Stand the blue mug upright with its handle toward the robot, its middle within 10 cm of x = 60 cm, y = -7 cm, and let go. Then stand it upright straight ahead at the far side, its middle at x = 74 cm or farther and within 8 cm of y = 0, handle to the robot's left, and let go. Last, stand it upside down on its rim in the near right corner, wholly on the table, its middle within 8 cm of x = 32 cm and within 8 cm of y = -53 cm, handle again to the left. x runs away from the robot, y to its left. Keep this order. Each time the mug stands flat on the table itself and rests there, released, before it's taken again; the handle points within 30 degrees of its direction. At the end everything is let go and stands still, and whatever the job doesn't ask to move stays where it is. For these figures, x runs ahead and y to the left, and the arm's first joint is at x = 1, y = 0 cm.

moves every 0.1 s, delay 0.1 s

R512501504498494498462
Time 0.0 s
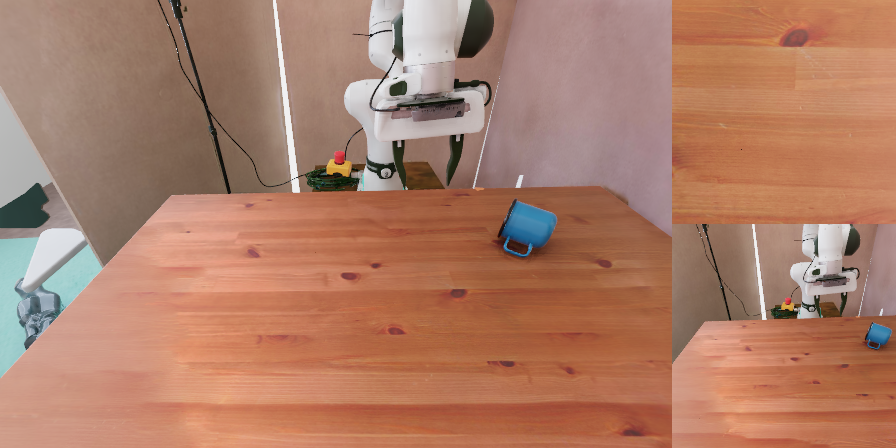C533 R545576393506599488400506498084e540473516

R525502509495487496462
R534502513493484494476
R531502514492485494495
R532501512492485494500
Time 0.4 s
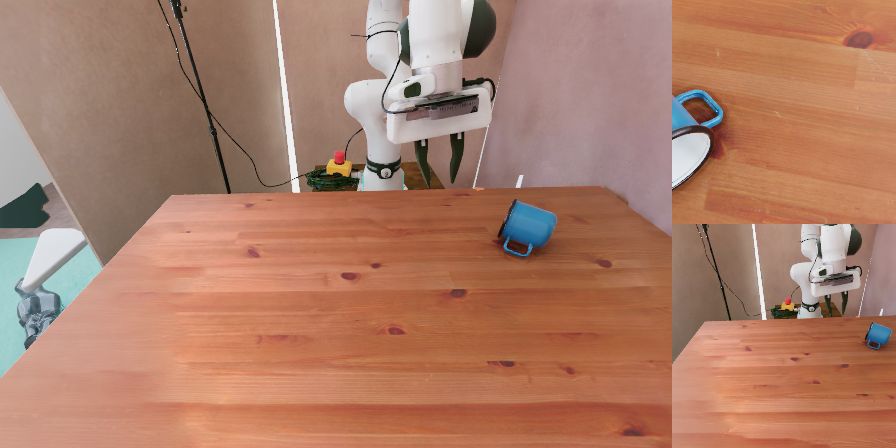C533 R556576397515597482403511477047e538474522

R533502512492485495500
R521501509495491497500
R520501508495491497500
R526501509493487496500
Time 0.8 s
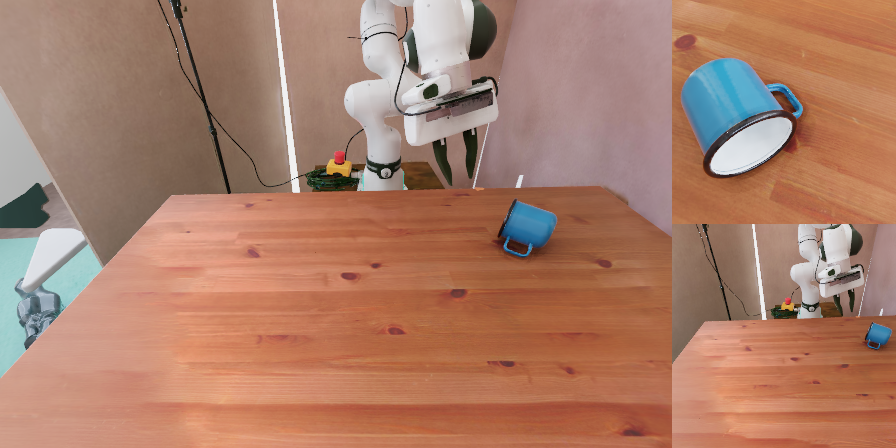C533 R566577401522595478409512461047e534476527

R525501508494491496500
R521503509493492497500
R520502507493489497500
R522502507494491497500
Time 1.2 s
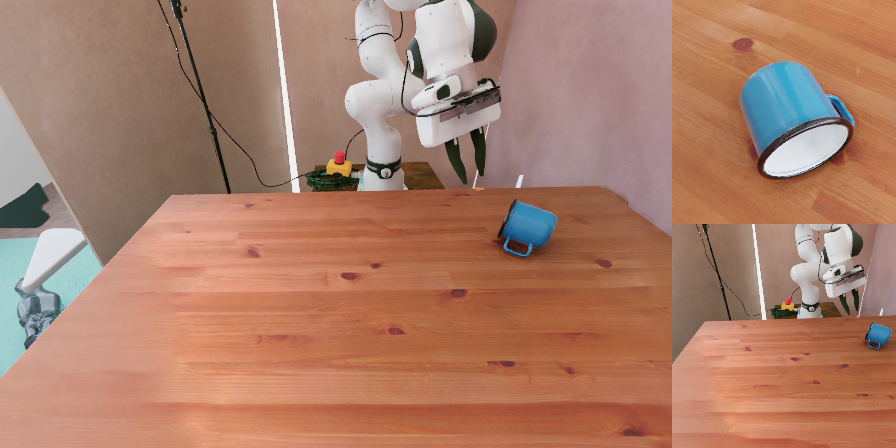C533 R575578404530592473416512446047e529477529

R516503505494492498500
R513503503493492498500
R516504504494492497500
R510503503496494498500
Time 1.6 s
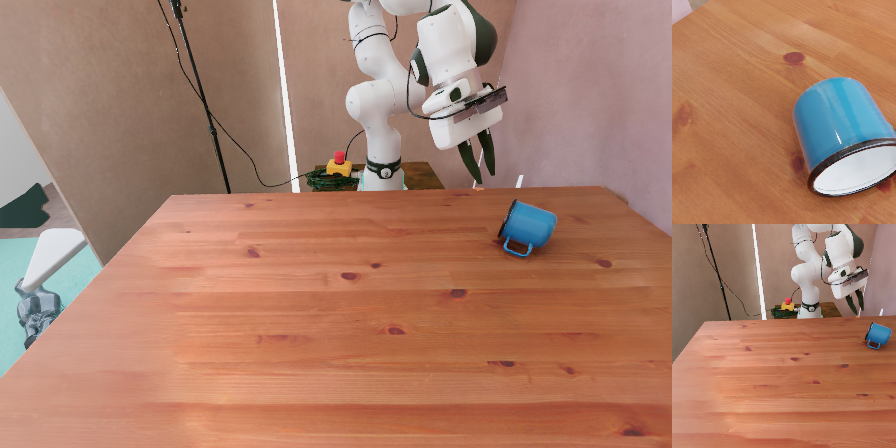C533 R583579407537588469425508434047e524477528

R508502500497495498500
R507503499496496499500
R507505499496496499500e499498493
R506505500496496499500
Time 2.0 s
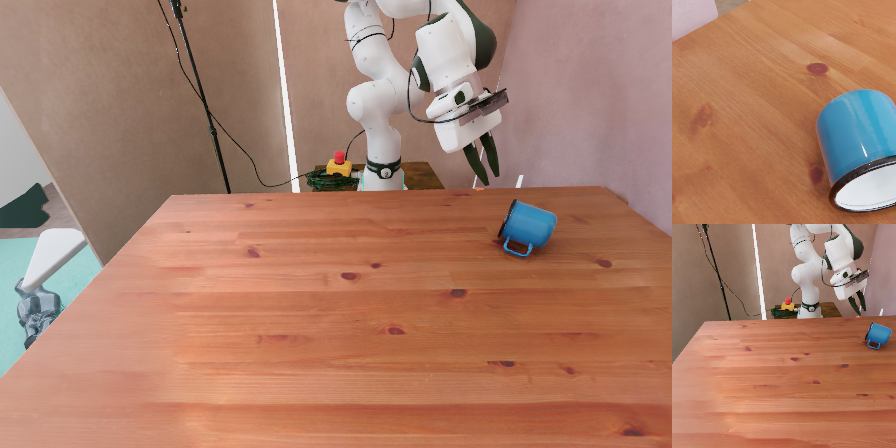C533 R586580407540586468429506430047e521477526

R506503499497496498500
R507504500496496499500
R504503500498498499500
hold
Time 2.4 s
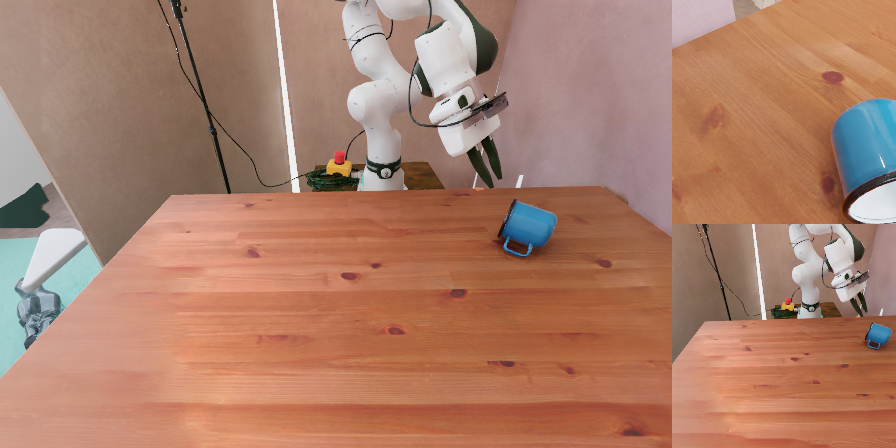C533 R588582407543584466433503425047e520477523

hold
hold
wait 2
R505510490
R509520481499501500500
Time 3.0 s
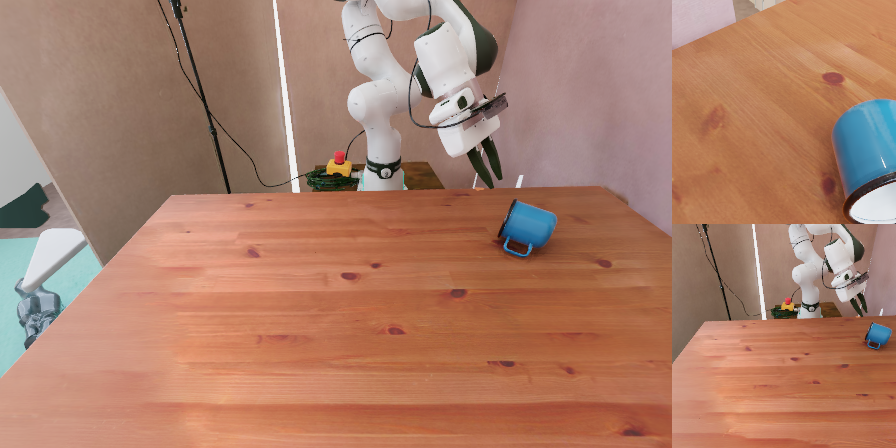C533 R588582406543583466433504426047e520476521

R509519482
R509515486
R509509490500501499500
R508514488
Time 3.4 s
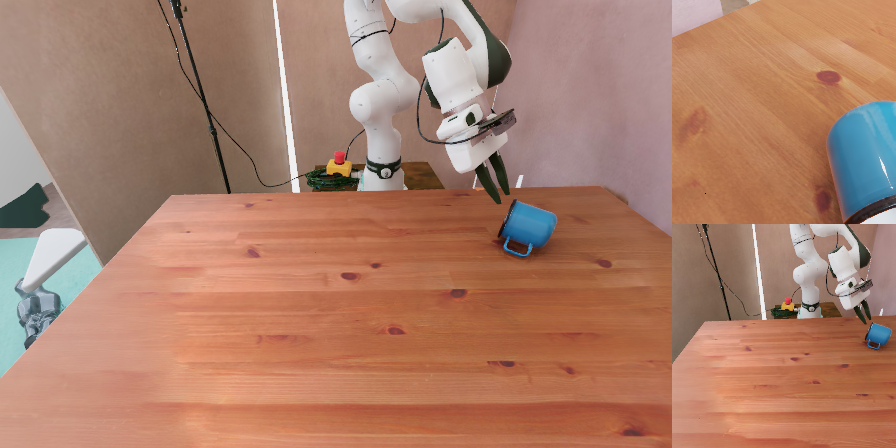C533 R592589400543583465432503426047e524473507

R506511492
R506505494
R505504496
R506508495
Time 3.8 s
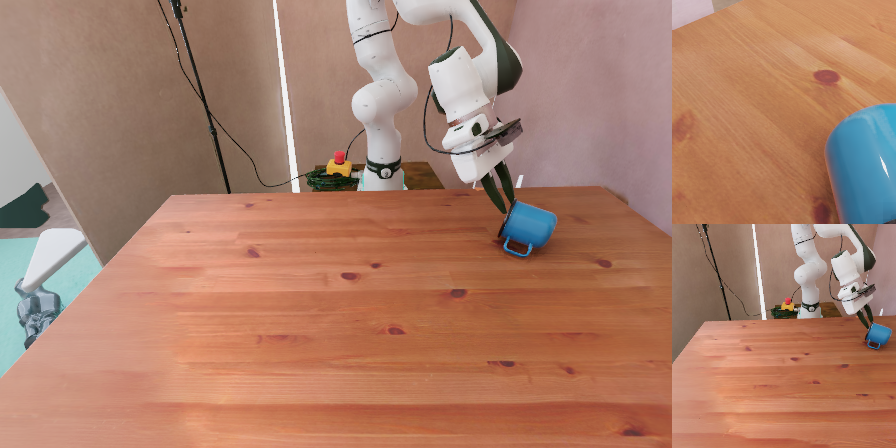C533 R594593397542583465432504427047e527472498

R506507494
R503503496
R502503498
R503504498
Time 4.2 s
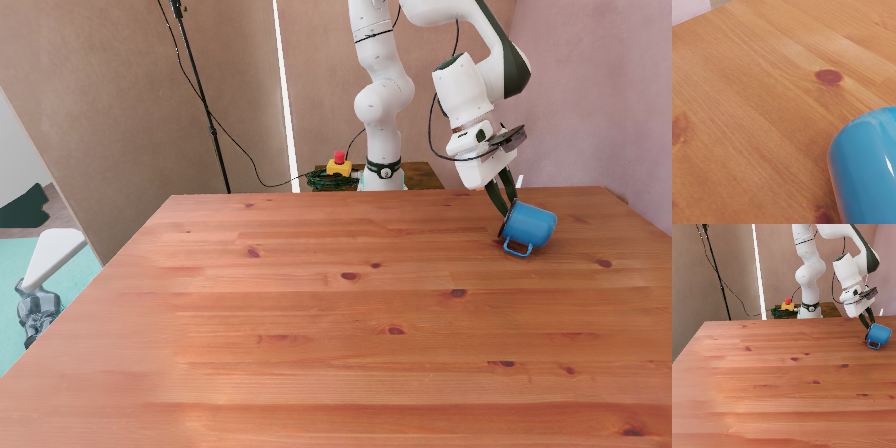C533 R596596396542584465432504427047e529472493

R505506496e512500492
R504505496e513500493
R503502498500500500460
R501500500500500500460
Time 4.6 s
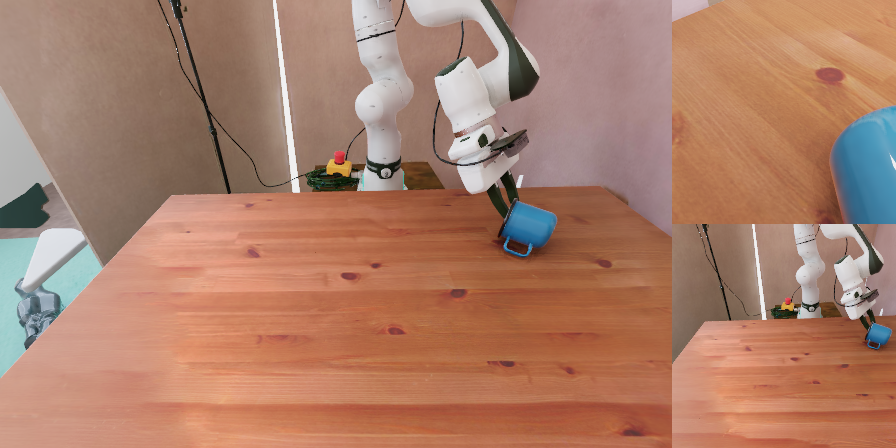C533 R597598394542584465432503427033e532472491

R500499501500500500467
R500501502500500500485
R500505504501500501488
R500504504501500500488
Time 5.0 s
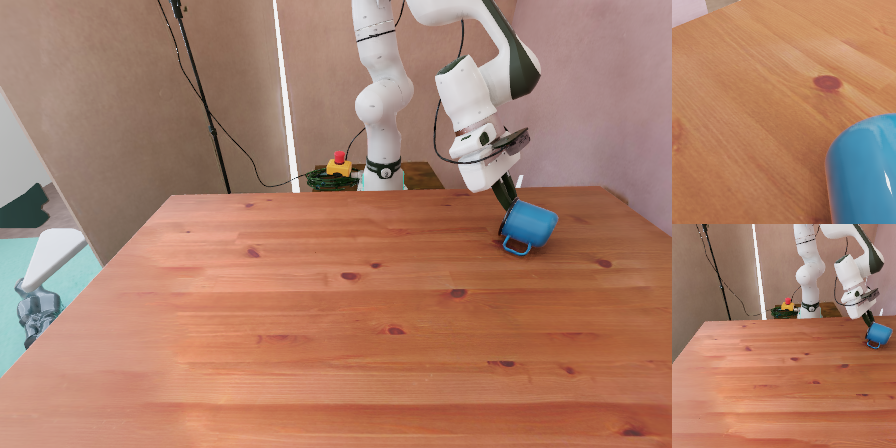C533 R597596393542583463432502427013e532472491

R500504504501500500488
R500504504
R500504504
R500504504
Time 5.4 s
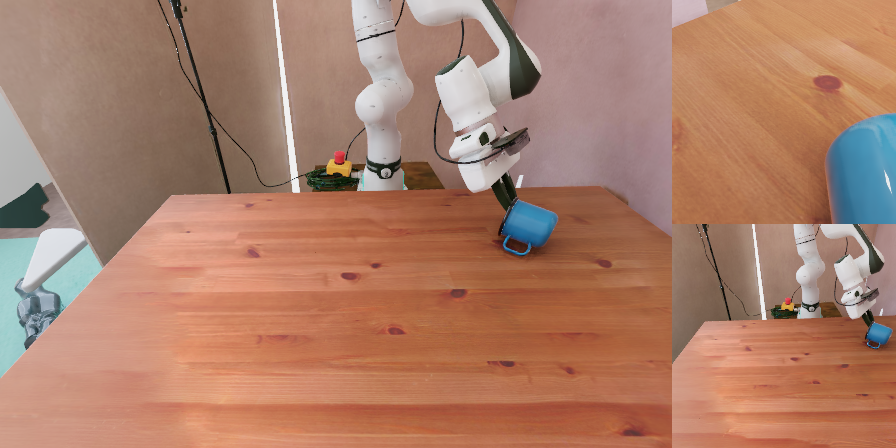C533 R597596393542583463432502427013e532472491

R500504504
R500504504
R500504504
R500504504
R500504504
R498486503503502499490
R496467502505503498490
R492464501510507496490
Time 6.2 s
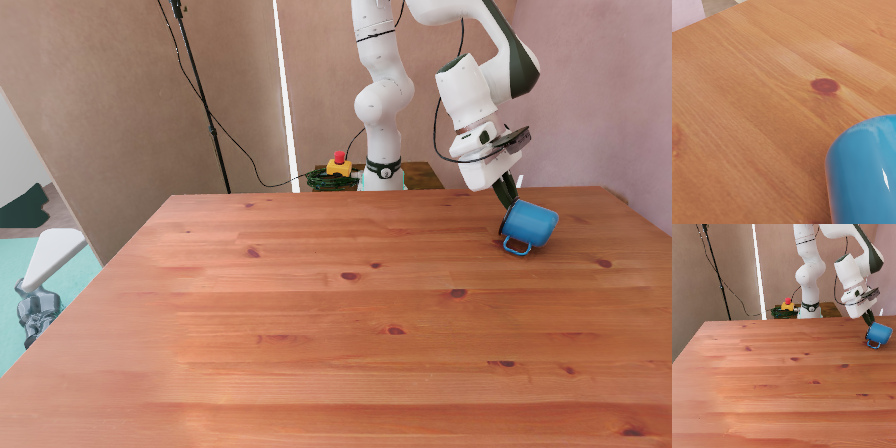C533 R597591393543583465430506429010e530472495

R489473500513510494491
R490485494514511493491
R490486493514511493491
R486485493514511494491
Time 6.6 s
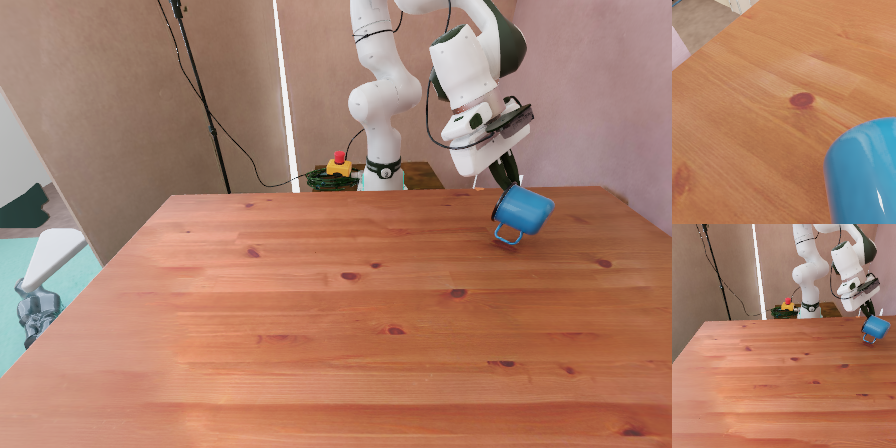C533 R593583392546585474422524442010e527472504

R483485492514511494491
R481487491514512495491
R480489490514512495491
R480491489515511496491
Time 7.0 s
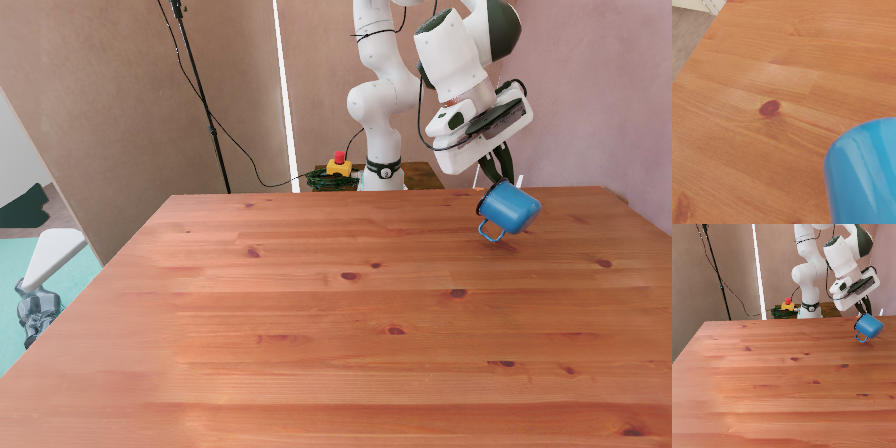C533 R586578389550585483417541463010e528472504

R481491488515511496491
R480491487515511496491
R479492488515511496491
R478492488515511497491
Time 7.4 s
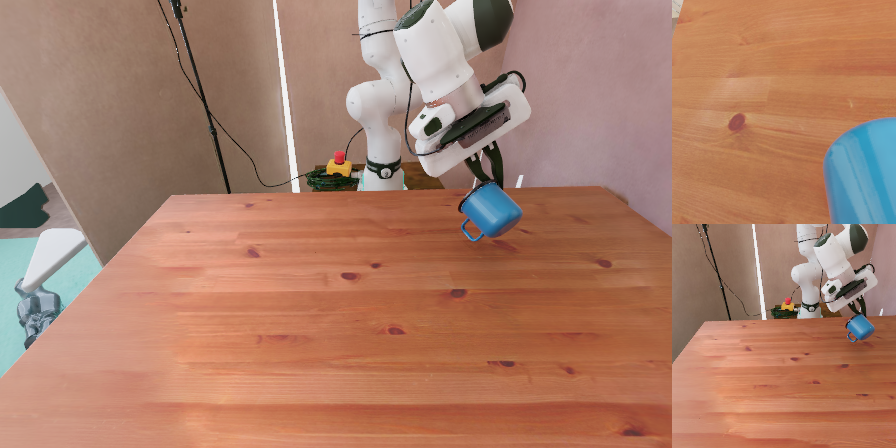C533 R576574384554584494416554491010e529472498

R478492487515511497491
R479493487516511498491
R479494486516511498491
R478495485516511498491
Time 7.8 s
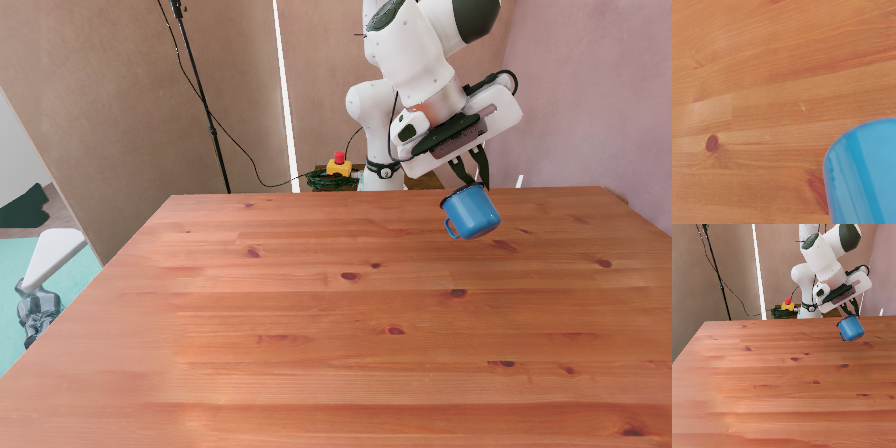C533 R568572379557582502419556515010e531473490

R478495486516511498491
R478495486516510498491
R478495484517510499491
R478496484517510499491
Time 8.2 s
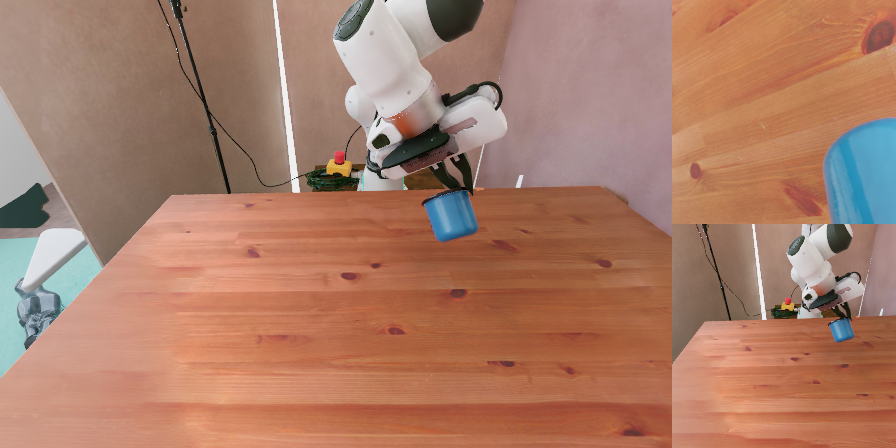C533 R559571374560579511424551540010e533475478

R478497484517510499491
R477498485517511500491
R477499485517510501491
R478501485517510501491
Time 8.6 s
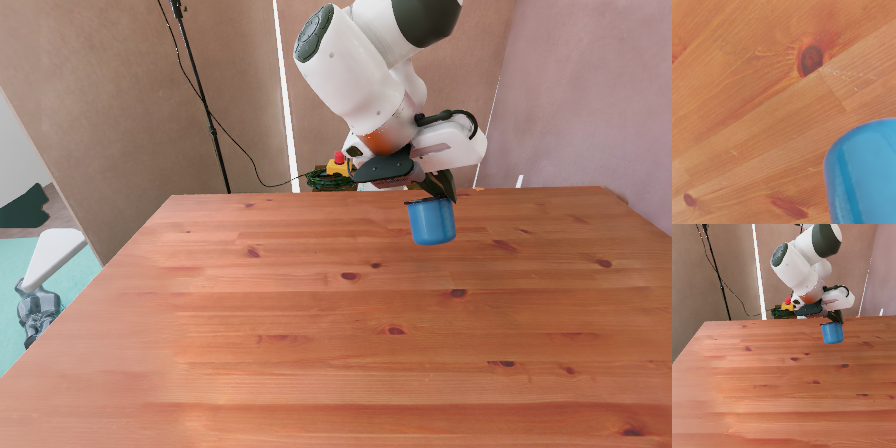C533 R548571367563575522434537566010e534482462

R478503485517510500491
R479505486517509501491
R482506487517509501491
R486508487517509502491
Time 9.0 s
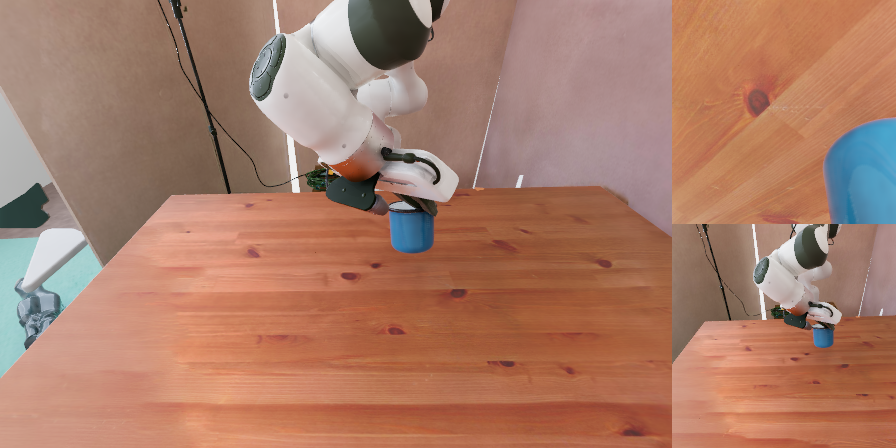C533 R539574362566569531444517581010e532492448

R487510488517509502491
R489513491515507502491
R494513493511505502491
R497511495508504502491e491515489
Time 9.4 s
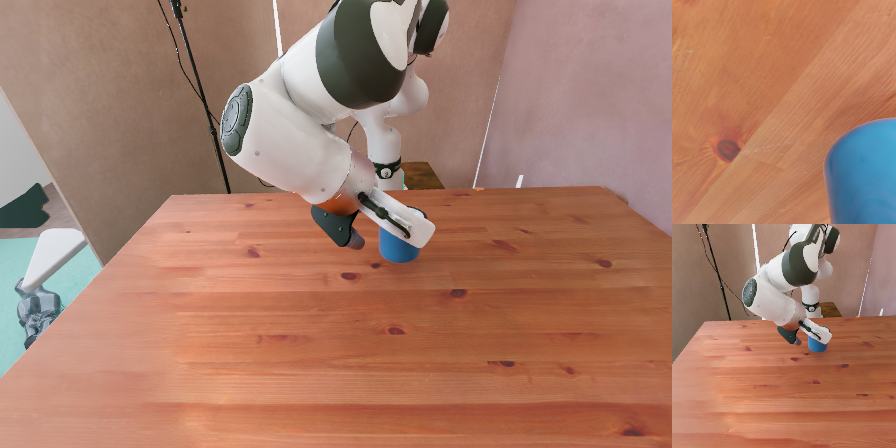C533 R535579358567564537452500588010e530501439

R498507497506503501491e491510494
R497506499504502501491
R498507500
R502506500
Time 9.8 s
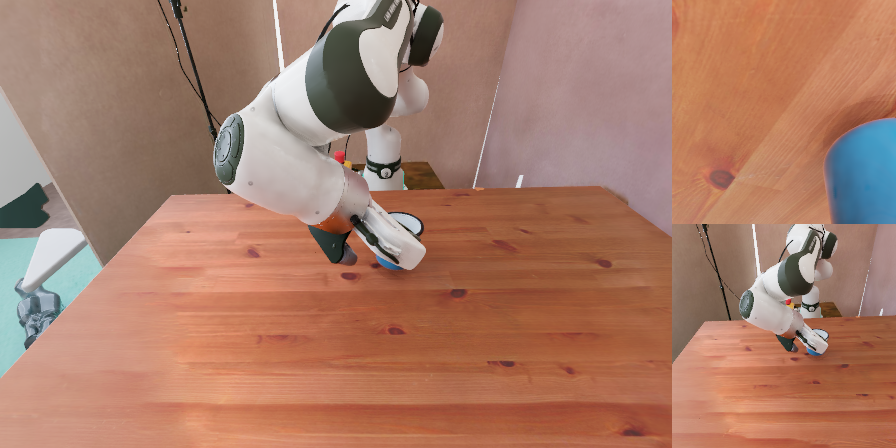C533 R533583357568562539456493589010e527506436

R501506500
R499507501
R499507501
R500504500
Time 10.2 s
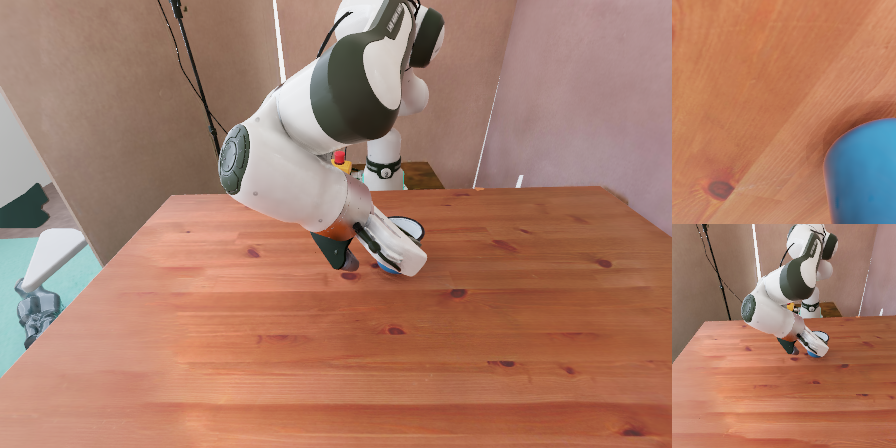C533 R534585357568562539456493589010e528506435

R500502500
R500502500
R500502500
R500502500
R500502500
R500502500
R499502500
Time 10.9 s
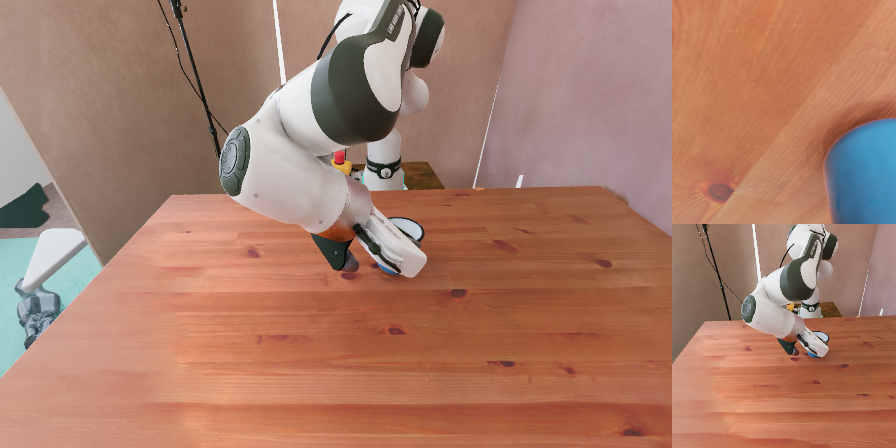C533 R534585357568562539456492589010e528506435

R499502500
R499505500
R499508500
R500509500
R500500500
hold
R500499500
hold
R500499500500500500537
R500499500500500500537
R500499500500500500528
R500499500500500500508
hold
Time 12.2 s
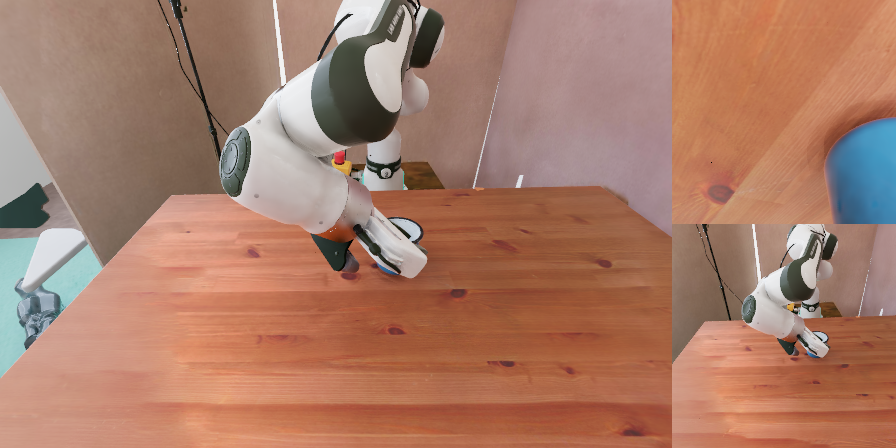C533 R534586357568563539456492589045e527507435

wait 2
R489489494
R479480489500501501500
R477480488500502503500
R486490492500503504500
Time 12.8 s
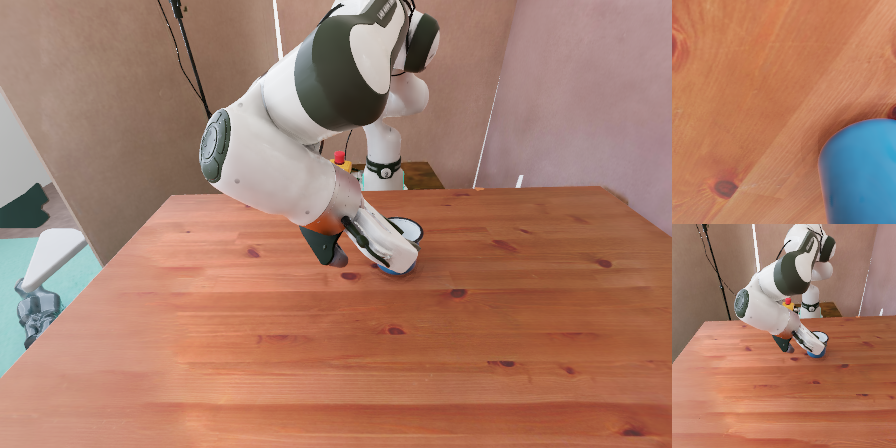C533 R527579354567564537457492590045e525508434

R495498494500502504500
R495498495500502504500
R492496496500502503500
R493497497499501503500
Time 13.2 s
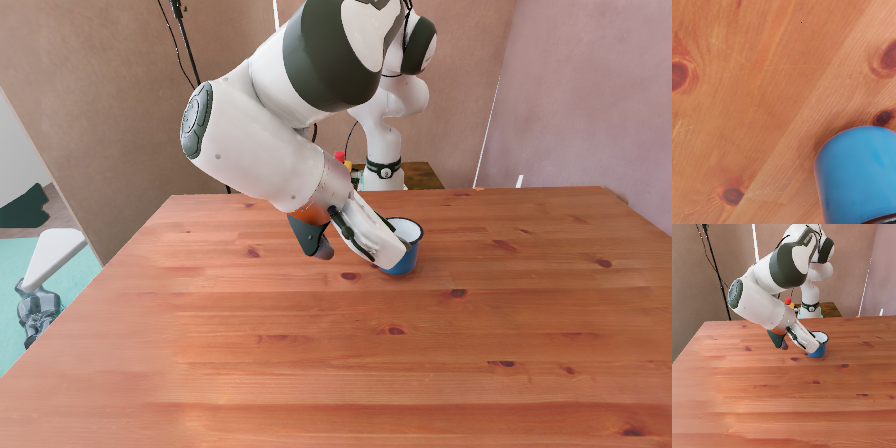C533 R525578352564568535461490591045e524509434

R494498497500501503500
R495497497500501503500
R496498497500501502500
R497500499486485494500
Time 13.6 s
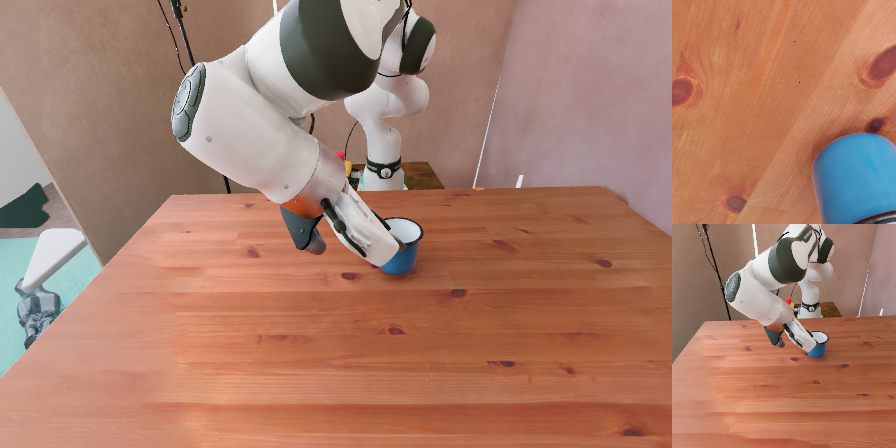C533 R523577351562570534463489592045e523509434

R499501500472469485500
R498501501467463482500
R498501501468463482500
R499501501468463483500
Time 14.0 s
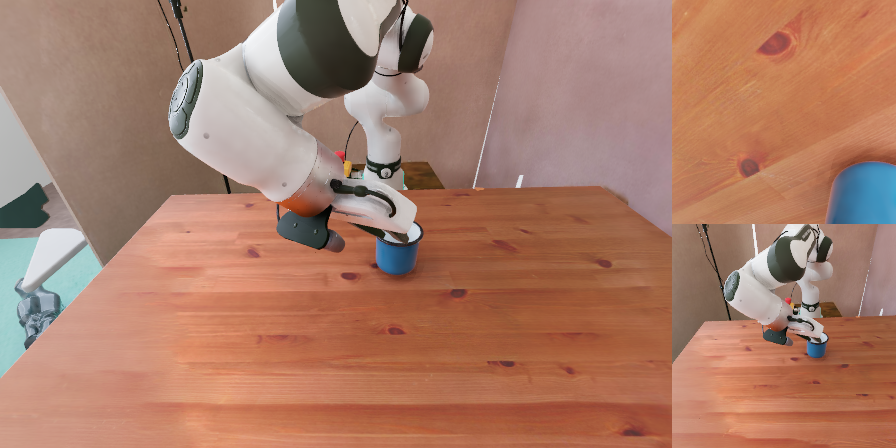C533 R522576351562570534429532563045e522508435

R500502500468464483500
R499501500468464483500
R498501501468464482500
R499501500467463483500
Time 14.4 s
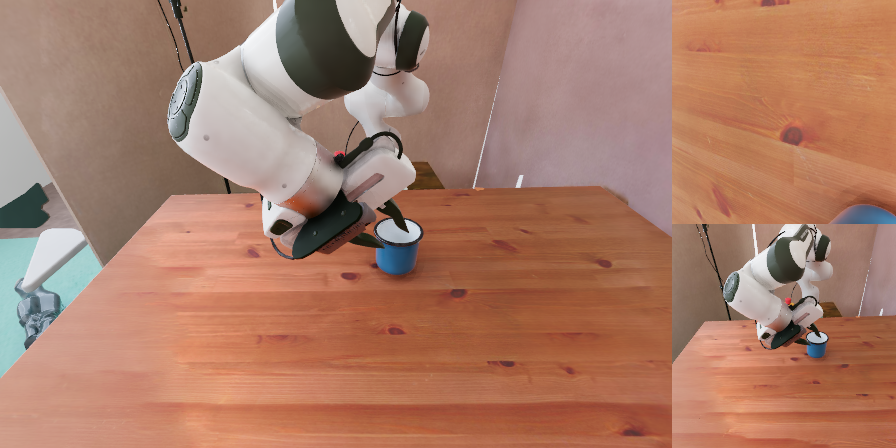C533 R522576351562570534426567496045e520508435

R499501500467464483500
R499501500468464483500
R499501501468463482500
R499502500468463483500
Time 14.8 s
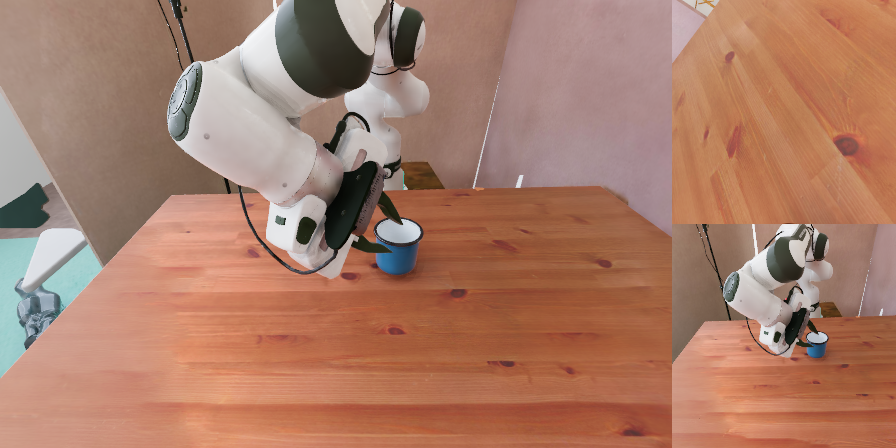C533 R523576351562571534466563430045e518508436

R499502500468464483500e489500503
R499501500468464483500e489500504
R498501501468464482500
R499501501482479490500
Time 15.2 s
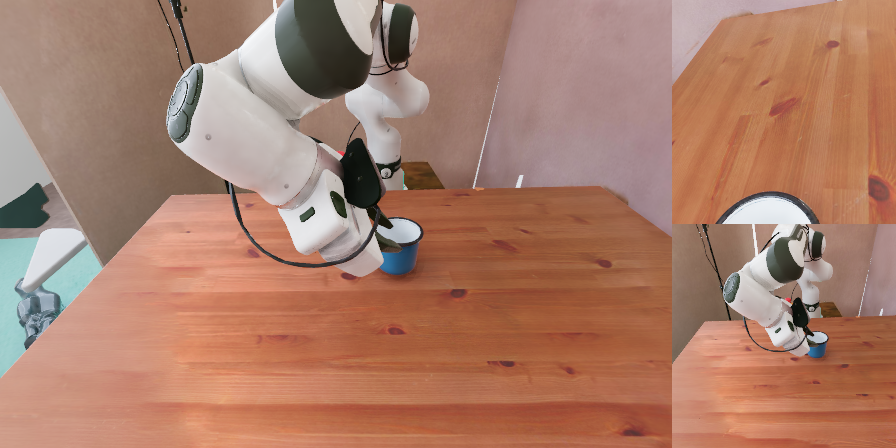C533 R522576351562571534526522406045e515508437

R501502500496495498500
hold
hold
hold
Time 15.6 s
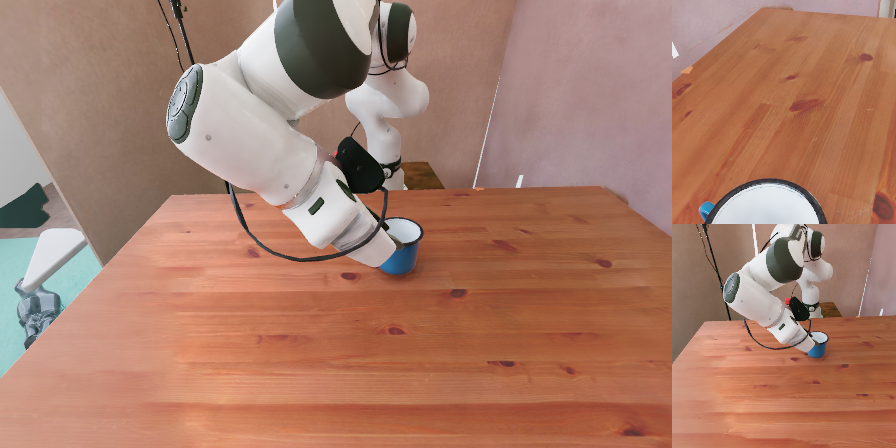C533 R522577351562571534537512408045e515506438

R509509505500505500500
R516515509500509500500
R518515512499509500500
R514511509499505500500
R510509505
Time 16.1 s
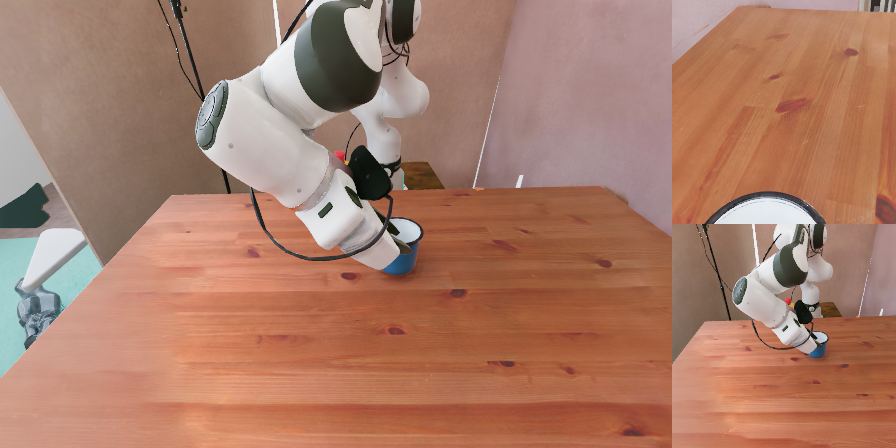C533 R528582354565571527528511405045e517500443

R509511503
R508508502
R505503502
R504503502
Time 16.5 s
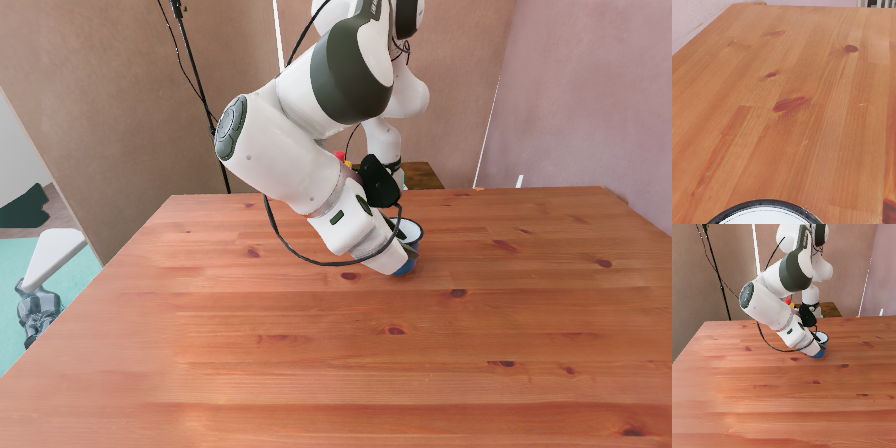C533 R531585356565571527528512405045e518498444

R504504502
R506506502
R506505502
R505503501
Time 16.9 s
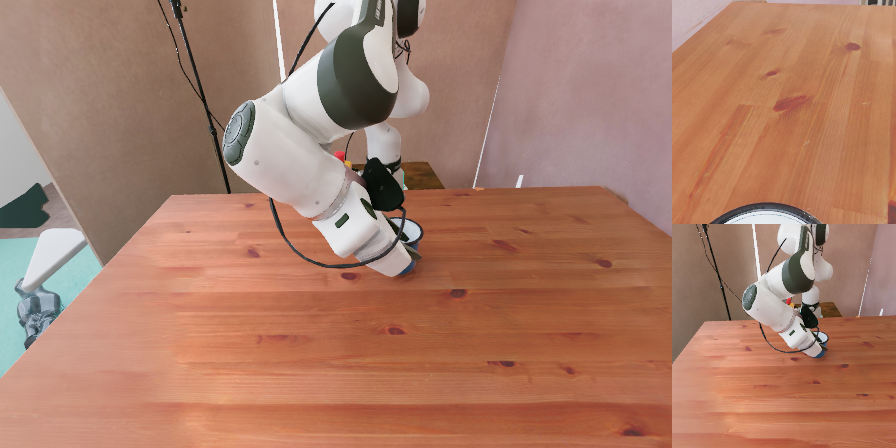C533 R532587356565571527528512405045e519498444

R502501501500501500460
R501499500500501500460
R501499500500501500469
R501499500500500499489
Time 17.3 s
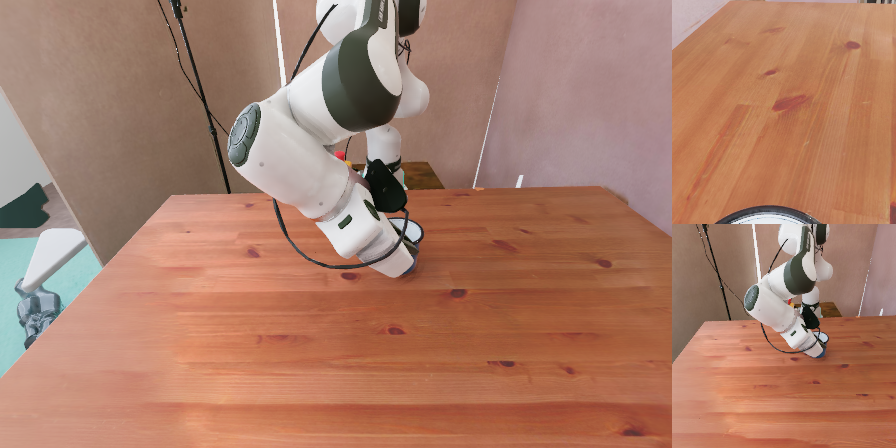C533 R533588356565571527527512404011e519497444

R501500500500500499490
R500500500500500500490
R499500500500500500490
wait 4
R500487495500503501490
R501474489500507503490
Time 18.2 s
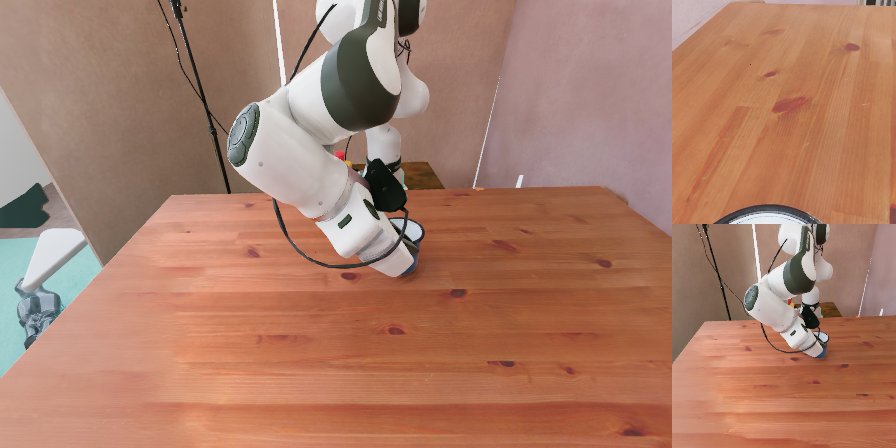C533 R533587356566571527526512404010e519497445

R503473481500512505491
R504483478500515507491
R505497471500517506491
R506498468499518505491
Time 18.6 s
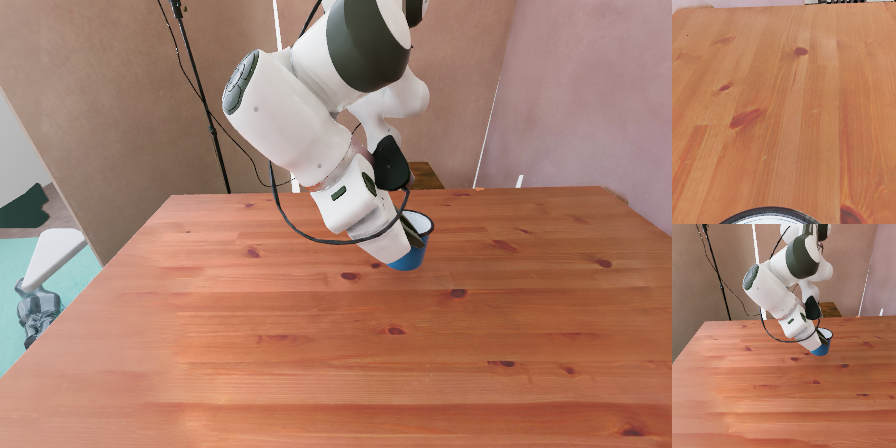C533 R534580346563577513504513401010e522494447

R505494466499518504491
R505495467499518504491
R504497467499518502491
R504498466499518502491
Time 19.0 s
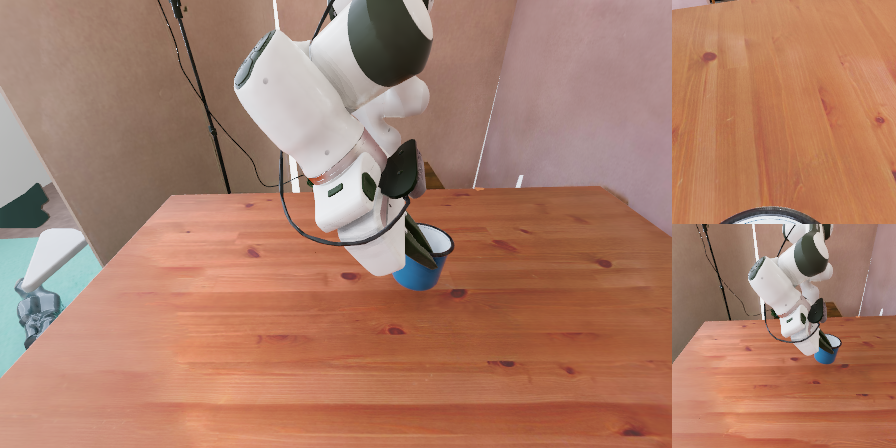C533 R535578332560580495477511403010e524494447

R504498467499518501491
R504497466499518500491
R504497467498518499491
R502498467498518499491
